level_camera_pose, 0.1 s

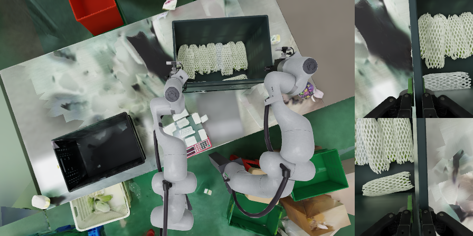R 575 1032 375, -1 95 32, 100 0 4, 12. L -17 1038 338, 3 83 55, 100 -5 2, 12. Camera 1355, -1 100 6, 100 1 0
R644758344499595532600500504012 L496759334503583555600495502012

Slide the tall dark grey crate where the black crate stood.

R653761335500596526600500503000 L508763333503584554600496501000
